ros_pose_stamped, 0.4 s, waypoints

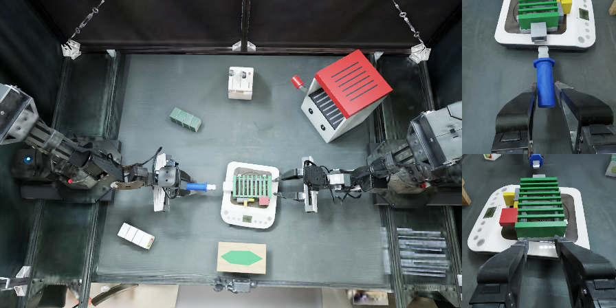R -52 -95 53, -1 93 -37, 100 1 -1, 30. L -56 143 61, 2 -80 -60, -100 -1 -2, 20. Camera -250 27 990, 30 1 -95, 2 -100 0
right_pose: {position: {x: -0.0522, y: -0.0953, z: 0.0529}, orientation: {x: -0.585, y: -0.586, z: -0.393, w: 0.400}}
right_gripper: {position: 0.0295}
left_pose: {position: {x: -0.0558, y: 0.1425, z: 0.0611}, orientation: {x: 0.634, y: -0.631, z: 0.325, w: 0.307}}
left_gripper: {position: 0.0196}

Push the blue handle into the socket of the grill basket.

right_pose: {position: {x: -0.0521, y: -0.0954, z: 0.0528}, orientation: {x: -0.585, y: -0.586, z: -0.393, w: 0.400}}
right_gripper: {position: 0.0278}
left_pose: {position: {x: -0.0548, y: 0.1367, z: 0.0545}, orientation: {x: 0.634, y: -0.629, z: 0.328, w: 0.308}}
left_gripper: {position: 0.0000}
